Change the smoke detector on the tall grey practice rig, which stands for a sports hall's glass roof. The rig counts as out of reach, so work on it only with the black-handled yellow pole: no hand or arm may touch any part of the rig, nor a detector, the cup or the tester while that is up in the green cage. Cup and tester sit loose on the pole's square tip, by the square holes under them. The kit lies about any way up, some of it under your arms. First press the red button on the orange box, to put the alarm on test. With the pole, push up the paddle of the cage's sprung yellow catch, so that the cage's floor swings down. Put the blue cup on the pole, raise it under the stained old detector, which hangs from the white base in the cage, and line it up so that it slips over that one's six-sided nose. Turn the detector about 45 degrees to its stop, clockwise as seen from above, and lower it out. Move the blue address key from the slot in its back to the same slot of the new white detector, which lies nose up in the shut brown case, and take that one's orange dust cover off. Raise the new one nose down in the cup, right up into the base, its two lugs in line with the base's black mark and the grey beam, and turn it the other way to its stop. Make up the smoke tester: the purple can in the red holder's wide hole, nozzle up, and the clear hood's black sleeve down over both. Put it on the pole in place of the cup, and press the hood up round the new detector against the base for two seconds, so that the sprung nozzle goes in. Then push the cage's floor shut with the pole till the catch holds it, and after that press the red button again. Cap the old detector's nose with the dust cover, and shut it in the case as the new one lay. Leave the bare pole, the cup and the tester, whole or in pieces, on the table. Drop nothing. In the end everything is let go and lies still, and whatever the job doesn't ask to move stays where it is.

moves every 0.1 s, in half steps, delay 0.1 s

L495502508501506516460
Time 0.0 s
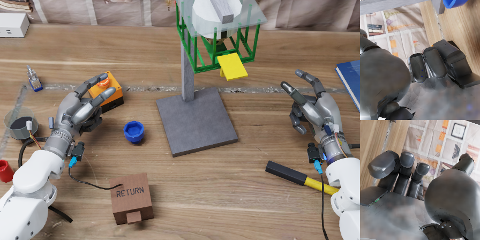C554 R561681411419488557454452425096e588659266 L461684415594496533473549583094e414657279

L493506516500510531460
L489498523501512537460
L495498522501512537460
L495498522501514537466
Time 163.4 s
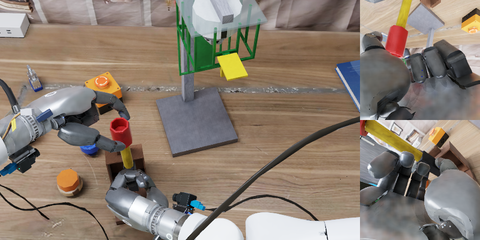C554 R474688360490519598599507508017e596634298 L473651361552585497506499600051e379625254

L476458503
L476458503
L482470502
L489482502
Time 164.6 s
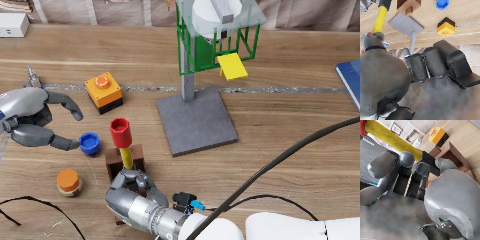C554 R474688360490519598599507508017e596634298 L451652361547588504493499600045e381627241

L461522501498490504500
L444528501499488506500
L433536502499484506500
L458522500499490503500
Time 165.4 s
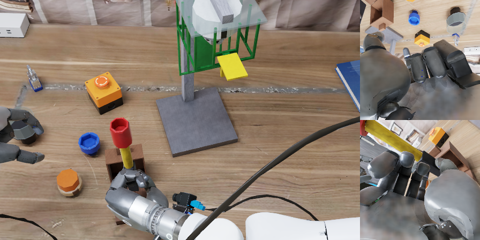C554 R474688360490519598599507508017e596634298 L431663362539592510477499597045e384628232

L455524500498492504500
L446528500497490507500
L432538500495486508500
L458522500499490506500
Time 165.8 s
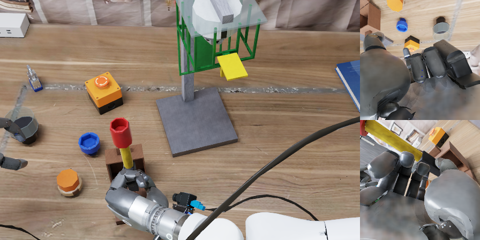C554 R474688360490519598599507508017e596634298 L421669362535593511471499596045e384628230

L456524501499490506500
L446530500497488507500
L433538499495486508500
L457524498498490504500
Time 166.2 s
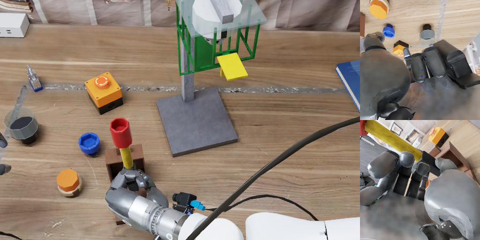C554 R474688360490519598599507508017e596634298 L411674362529595513463499593045e385628228

L458524500498492504500
L446532500494490506500
L434538500495486508500
L460524499496492505500
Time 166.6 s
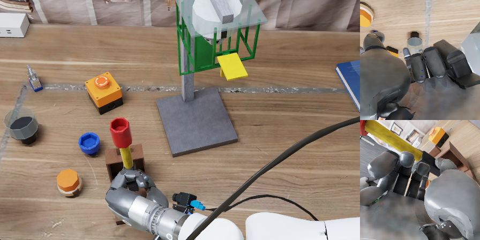C554 R474688360490519598599507508017e596634298 L401680363524596512457499590045e385627228

L460524499496492505500
L447530502495490508500
L436536502495488508500
L460522504498492504500
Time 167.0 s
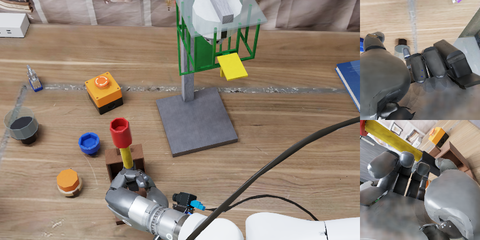C554 R474688360490519598599507508017e596634298 L390686362519598511451500587045e385627229

L459522502496492505500
L447528505495490508500
L434534503494488509500
L459522502496492505500
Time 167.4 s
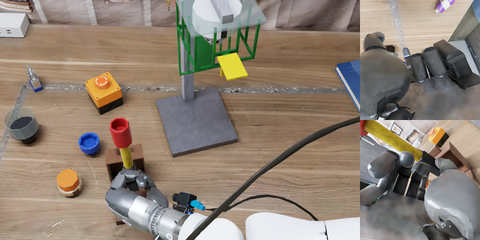C554 R474688360490519598599507508017e596634298 L380691363514599509445500584045e384628231

L475512501498496504500
L479510504498496504500
L473512502498494504500
L473514502
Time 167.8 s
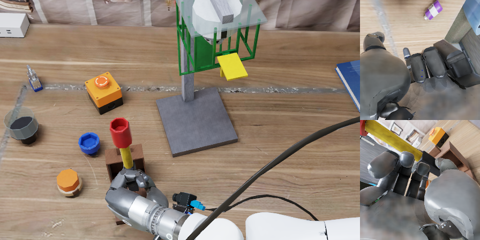C554 R474688360490519598599507508017e596634298 L374695363510599507442500581045e383627233

L473514502498496504500
L473514502498496504500
L474512504498496504500
L473514502498494504500
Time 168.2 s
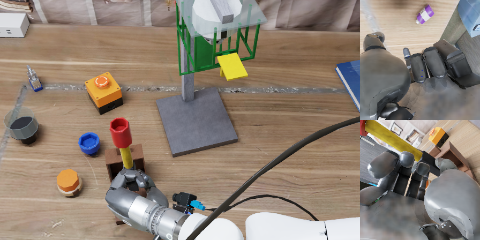C554 R474688360490519598599507508017e596634298 L369698363508600506440500580045e383628235

L474512504498494504500
L473514502497496502500
L473512502498496504500
L473512502498496504500
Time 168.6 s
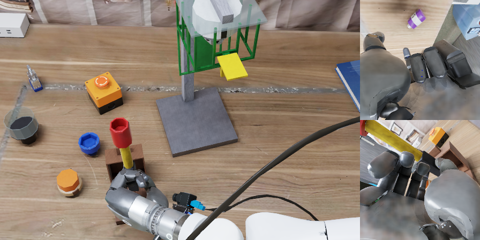C554 R474688360490519598599507508017e596634298 L363701363505600504437500578045e383628237

L476514503498496504500
L473512502498494504500
L485508502
L485506502
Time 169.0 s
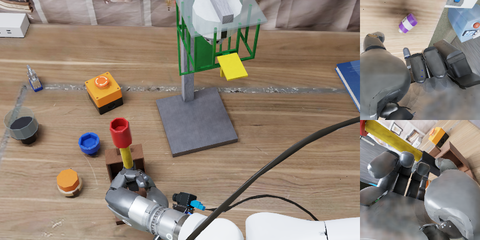C554 R474688360490519598599507508017e596634298 L359703363503600502434500575045e382628239

L483506503498498501500
L482506502497496502500
L492504502
L492504502
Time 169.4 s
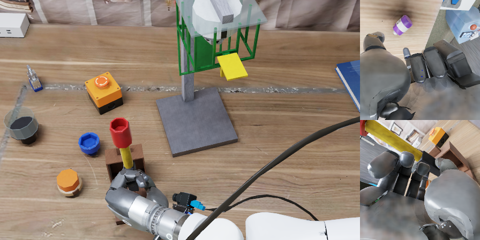C554 R474688360490519598599507508017e596634298 L356705363502600501433500574045e382628240

L488506503499498503500
L485506502
L488506503
L492502502
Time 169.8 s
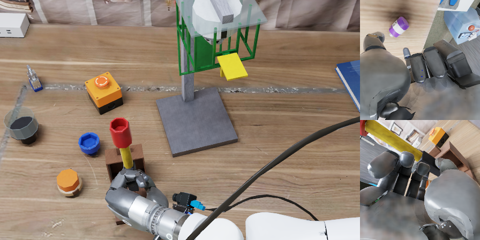C554 R474688360490519598599507508017e596634298 L354706363501600501432500574045e382628241

hold
hold
hold
hold
hold
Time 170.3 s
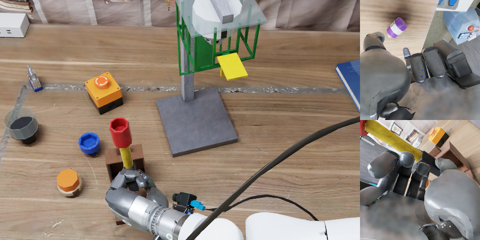C554 R474688360490519598599507508017e596634298 L353707363501600501432500574045e382628242

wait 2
L500510504498498501500
L502520508
L504526507
L500528504
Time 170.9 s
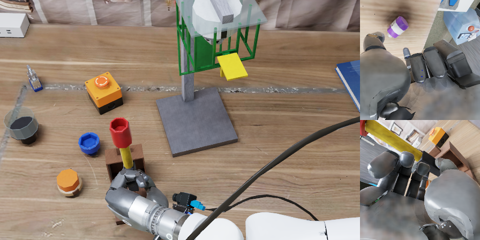C554 R474688360490519598599507508017e596634298 L354709365500600500432500573045e382629243

L498518501
L500516500
L500516500
L499518498
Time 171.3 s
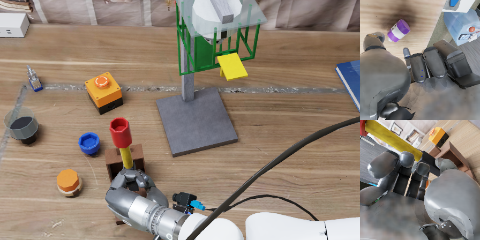C554 R474688360490519598599507508017e596634298 L353712366500600500432500573045e383631245

L499518498
L501518497
L501518497
L501514497
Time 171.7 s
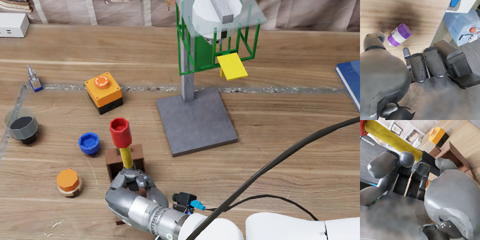C554 R474688360490519598599507508017e596634298 L353715365500600500432500573045e383632246

L499508498
hold
hold
hold
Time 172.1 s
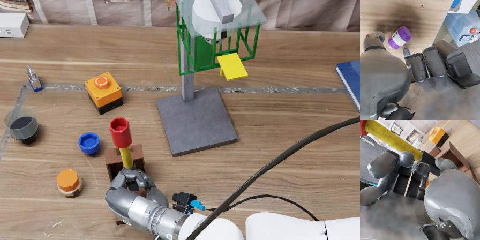C554 R474688360490519598599507508017e596634298 L353716365500600500432500573045e383632246

hold
L502502499500500500462
L500500500500500500462
L500500500500500500488
L500500500500500500488
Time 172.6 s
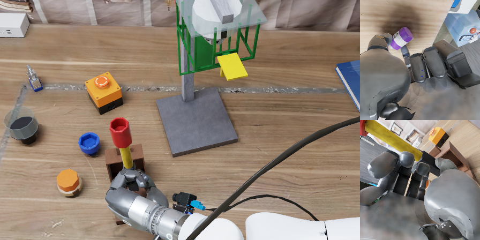C554 R474688360490519598599507508017e596634298 L353717365500600500432500573021e383632246

L500500500500500500488
L500476500
L500452500
L499454503
L499470503
L518464498502504492490
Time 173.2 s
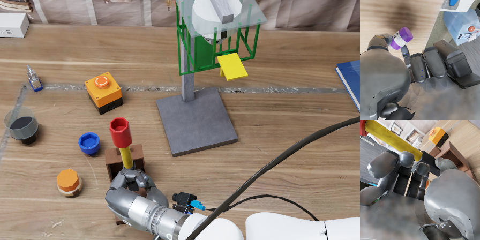C554 R474688360490519598599507508017e596634298 L353710365500600500432500573021e382630244

R501500502 L534446498503510482490
R501500502503502501490 L538434500506512480490
L534434498506510480490
L536436497506510480490
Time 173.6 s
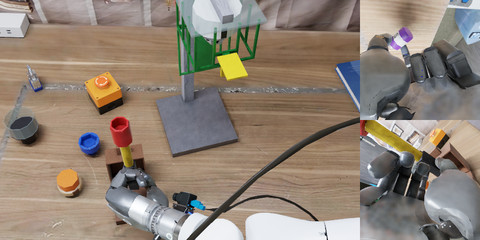C554 R474688360491518598599507508017e596634298 L360700365513599502437507577021e382627241

L534436498506510480490
L535436500506510480490
L535436500506510480490
L537438499506510480490
